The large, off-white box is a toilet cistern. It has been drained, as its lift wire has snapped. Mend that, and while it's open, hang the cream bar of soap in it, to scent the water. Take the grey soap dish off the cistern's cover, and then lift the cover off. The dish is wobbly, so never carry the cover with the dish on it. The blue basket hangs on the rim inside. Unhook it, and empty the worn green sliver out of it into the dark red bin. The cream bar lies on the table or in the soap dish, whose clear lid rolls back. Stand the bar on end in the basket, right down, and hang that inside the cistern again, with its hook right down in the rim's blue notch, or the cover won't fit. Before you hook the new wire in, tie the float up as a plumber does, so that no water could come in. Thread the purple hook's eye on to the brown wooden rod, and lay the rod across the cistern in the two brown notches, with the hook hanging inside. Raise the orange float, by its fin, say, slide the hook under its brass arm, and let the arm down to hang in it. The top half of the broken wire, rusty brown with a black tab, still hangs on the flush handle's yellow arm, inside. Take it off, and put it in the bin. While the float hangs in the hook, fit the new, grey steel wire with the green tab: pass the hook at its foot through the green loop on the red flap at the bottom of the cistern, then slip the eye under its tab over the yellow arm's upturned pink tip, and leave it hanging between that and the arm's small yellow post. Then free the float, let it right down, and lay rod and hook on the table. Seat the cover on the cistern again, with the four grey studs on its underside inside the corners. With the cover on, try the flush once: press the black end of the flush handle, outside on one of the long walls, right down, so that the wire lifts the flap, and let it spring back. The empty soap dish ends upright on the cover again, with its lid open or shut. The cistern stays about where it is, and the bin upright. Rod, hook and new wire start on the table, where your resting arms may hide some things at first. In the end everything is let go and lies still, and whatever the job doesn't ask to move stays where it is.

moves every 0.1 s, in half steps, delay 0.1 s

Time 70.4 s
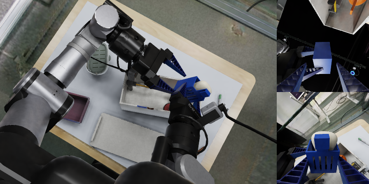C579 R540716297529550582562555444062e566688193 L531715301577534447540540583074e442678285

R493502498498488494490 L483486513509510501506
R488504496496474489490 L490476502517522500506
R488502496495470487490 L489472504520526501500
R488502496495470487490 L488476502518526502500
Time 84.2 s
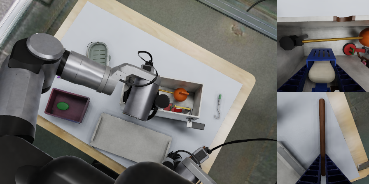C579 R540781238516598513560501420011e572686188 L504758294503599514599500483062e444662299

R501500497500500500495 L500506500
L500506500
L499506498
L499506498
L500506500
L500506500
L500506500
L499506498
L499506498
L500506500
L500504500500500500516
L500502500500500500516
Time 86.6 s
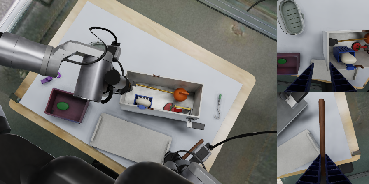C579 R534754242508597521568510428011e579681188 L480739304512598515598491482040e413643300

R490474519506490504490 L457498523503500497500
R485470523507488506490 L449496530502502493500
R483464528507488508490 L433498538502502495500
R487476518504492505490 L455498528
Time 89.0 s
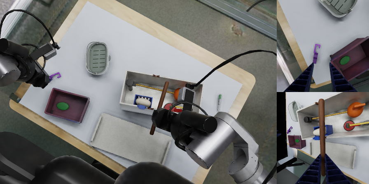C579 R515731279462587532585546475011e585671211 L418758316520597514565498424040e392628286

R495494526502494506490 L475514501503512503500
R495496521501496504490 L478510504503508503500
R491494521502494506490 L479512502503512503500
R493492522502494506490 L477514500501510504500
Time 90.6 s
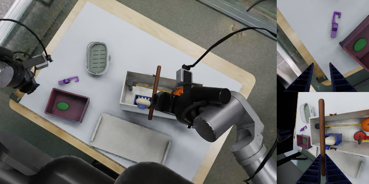C579 R512729289451582530583554486011e582670217 L406766315517597514548504412040e390635283

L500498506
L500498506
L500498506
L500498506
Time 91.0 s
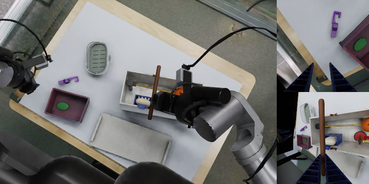C579 R512729290451582530583555486011e582670218 L406766315517597514548504412040e390635283

L500498506
L500498504
L500498504
L530500506496506501491
L556500506491512504491
L570500510488514502487
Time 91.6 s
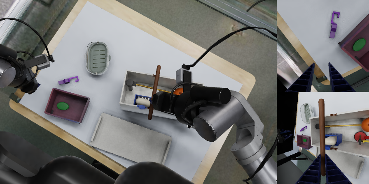C579 R511729290451582530583555486011e582670218 L409766314516598511546503411033e391635284

L540500508494508502491
L530498512496506501500
L530500506494506502500
L536498510496506501500
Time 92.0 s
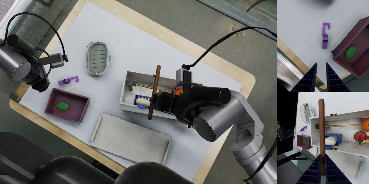C579 R511729290451582530583555486011e582670218 L418767315515599504540497408023e395637288

L525498510496506501500
L520498507
L516498509498502501500
L515500507
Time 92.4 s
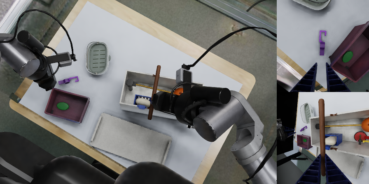C579 R511729290451582530583555486011e582670218 L423767315514599500537495407023e397639289

L516500509498504501500
L512498508
L514498510500502500500
L509498507
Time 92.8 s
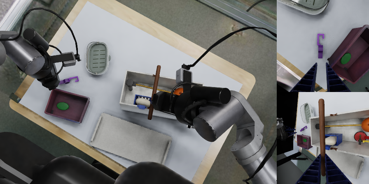C579 R511729290451582530583555486011e582670218 L426767315514599497535493407023e398640290

L503498507
L499498509
L499498509
L500498506
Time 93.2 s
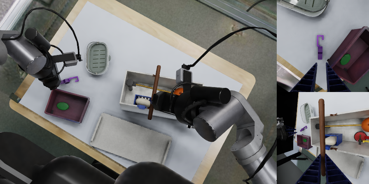C579 R511729290451582530583555486011e582670218 L427767315514599497535493406023e399641291

L502498506
L502498506
L500498506
L500498506
L502498506
L502498506
L500498506
L500498506
L502498506
L500518506
L498534507
L496536506
L495528508
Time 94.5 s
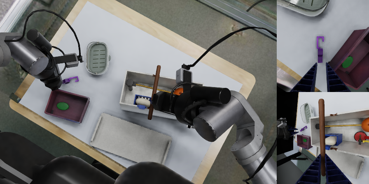C579 R511729290451582530583555486011e582670218 L427772315514599497534493406023e400645291

L498520507
L498516507
L498514507
L498508507
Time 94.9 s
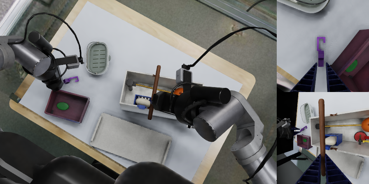C579 R511729290451582530583555486011e582670218 L427776315514599497534493406023e402648290

L498508507
L500510506
L500512504
L500510506
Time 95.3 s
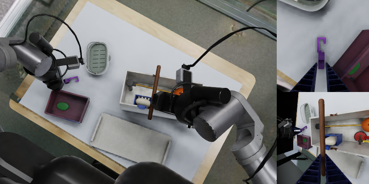C579 R511729290451582530583555486011e582670218 L427778316514599497534493406023e403651290

L498504507501500502492
L498500507501500502492
L500498506502500499488
L500498504502500499489
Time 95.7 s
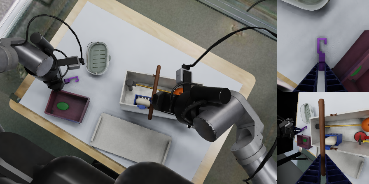C579 R511729290451582530583555486011e582670218 L427779316513599498534493406014e404652290

L500498504500500500491
L500498504501500502495
L500498506503500501495
L500498504502502499495
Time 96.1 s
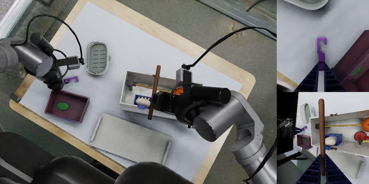C579 R511729290451582530583555486011e582670218 L427779316513599498535493406014e403652290

L500498504
L500498504
L498498507
L498498507
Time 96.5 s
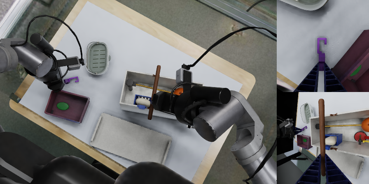C579 R511729290451582530583555486011e582670218 L427779316513599498534493406014e403652290

L498498507
L500498504
L500498504
L498498505
L498498505
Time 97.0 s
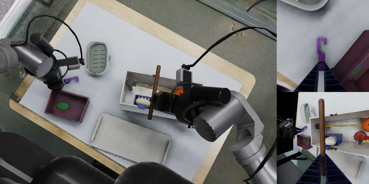C579 R511729290451582530583555486011e582670218 L427779316513599498534493406014e403650290

L500498504
L500498506
L500498506
L500452506500498500490
L500406506
L505406509496488500490
L513428501486474497490
L516446509484468498490
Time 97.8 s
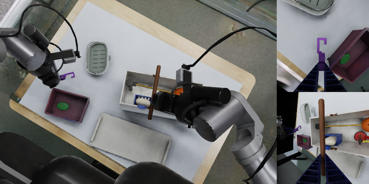C579 R511729290451582530583555486011e582670218 L426764315514599495542489410014e399639291

L515456516487468499490
L518462514487468499490
L516464515487468499490
L523466515487468499490
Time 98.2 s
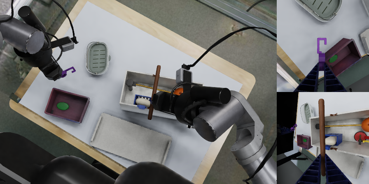C579 R511729290451582530583555486011e582670218 L430756316517597486562478425014e399636292

L525468516487466499490
L532470516486466497490
L534472515484468498490
L536474516485468499490
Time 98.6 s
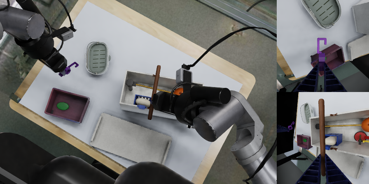C579 R511729290451582530583555486011e582670218 L436749317523595479578469446014e401635293

L538476515487468499490
L542478514486468497490e510516503
L542478514484468498490e510520505
L544480513484468498490
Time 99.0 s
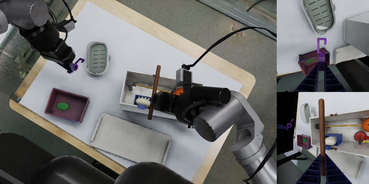C579 R511729290451582530583555486011e582670218 L444745318530592474588463470014e403638295

L545482513484466498490
L550482513484468498490
L550484513484468498490
L553484514484468498490
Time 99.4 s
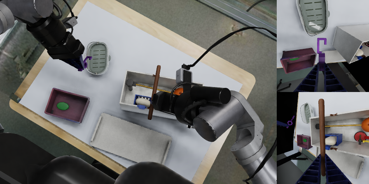C579 R511729290451582530583555486011e582670218 L455741320539587470591459502014e407641297

L552484512484468498490
L554484512484468498490
L554486512484468498490
L556486511484468498490
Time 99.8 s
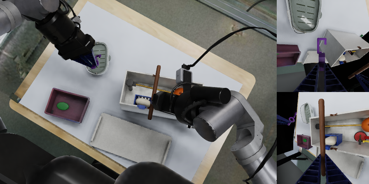C579 R511729290451582530583555486011e582670218 L465739321547583469588460526014e410643298

L556488511482468498490
L557488510482470498490
L557488510484468498490
L556488511484468498490
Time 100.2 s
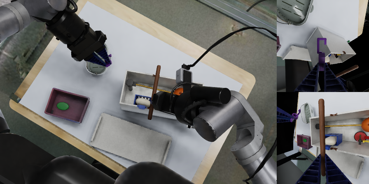C579 R511729290451582530583555486011e582670218 L477737322555578470578464551014e413646299

L555488505482470498490
L558486506482470498490
L555486505482470498490
L555486503482470498490e500512496
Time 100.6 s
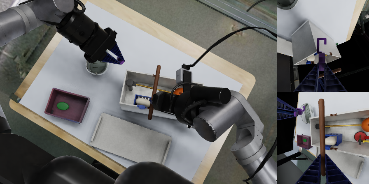C579 R511729290451582530583555486011e582670218 L490734324563573475560474575014e414647299

L554486501482470498490e499512496
L554486501482470498490
L550486502482470498490
L530490499490484497490
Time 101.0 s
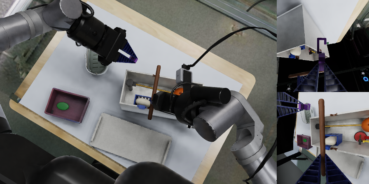C579 R511729290451582530583555486011e582670218 L499732324568570480543484589014e414648298

L525490499493486498490
L529488502489480500490
L528488500489484500490
L516492502494492500490
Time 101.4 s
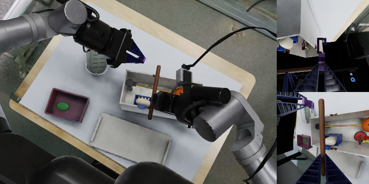C579 R511729290451582530583555486011e582670218 L505731324571568483531491595014e414648299

L513492501496492500490
L517492500496490500490
L515490501496490500490
L514490503496490500490
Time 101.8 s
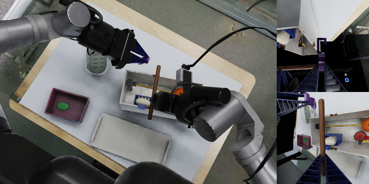C579 R511729290451582530583555486011e582670218 L508730324572568486524495597014e414647299

L514492503494492500490
L513492501494492500490
L511494502497494499490
L504496500
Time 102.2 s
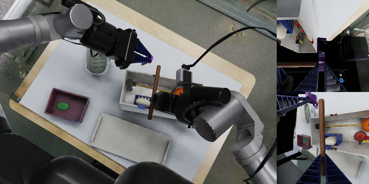C579 R511729290451582530583555486011e582670218 L510729324573567487517500598014e414646299

L501496502
L501496502
L501496504
L501498504
L501498504
L501496504
L501496504
L501498504
L501498504
L501498504
L501498504
L501498504
L515492501
L527488498500498500490
L529488491
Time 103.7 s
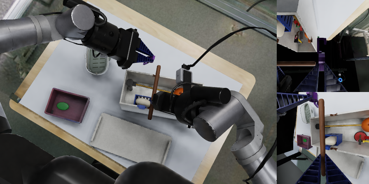C579 R511729290451582530583555486011e582670218 L512728324573567488516500599014e415646300

L514494492
L512494493
L513494495498500501490
L515494494
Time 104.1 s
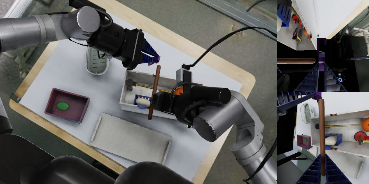C579 R511729290451582530583555486011e582670218 L516726323573567488515500599014e416645301

L513496495
L513496495
L513494495
L511494496
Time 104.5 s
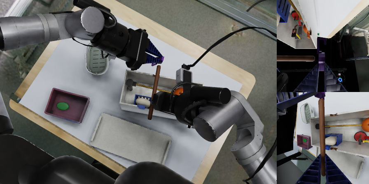C579 R511729290451582530583555486011e582670218 L519725323573567488515501599014e418645302

L505498496
hold
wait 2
L500502494
L497504493
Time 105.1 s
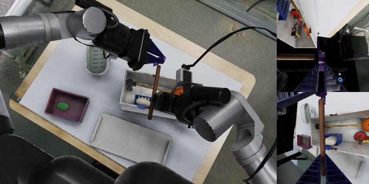C579 R511729290451582530583555486011e582670218 L520725322573567488516501599014e418644302

L496502489
L496502489
L497500486
L495500487
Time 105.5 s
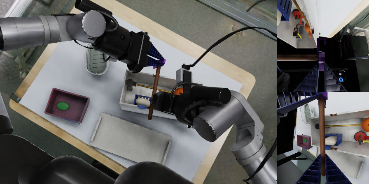C579 R511729290451582530583555486011e582670218 L519725320573567488516501599014e417644302

L495500487
L497502486
L497500482
L497500482
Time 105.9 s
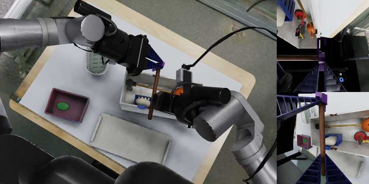C579 R511729290451582530583555486011e582670218 L519725318573567488516500599014e416643301

L499500485
L498500488
L498500484
L498500484
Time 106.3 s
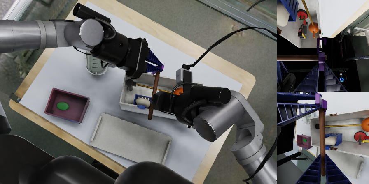C579 R512729290451582530583555486011e582670218 L518725315573567488516500599014e415643301

L498500484
L498500490
L500500494
hold
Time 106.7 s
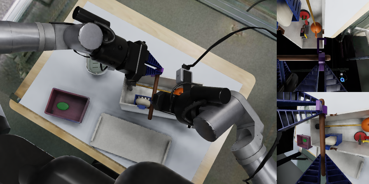C579 R512729290451582530583555486011e582670218 L518725313573567488516500599014e414643300

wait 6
L495498481497500486490
L489496461496500472490
L487500449492498467490
L486500447491500465490
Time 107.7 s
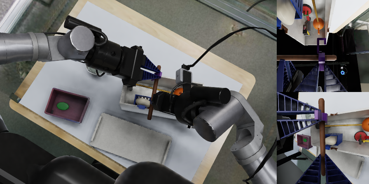C579 R511729289451582530583555486011e582670218 L517724306583554486517499599014e408652292

L485500454492498467490
L484500459492496467490
R500520506 L489522487495496481490
R499540513 L494544513497496497490
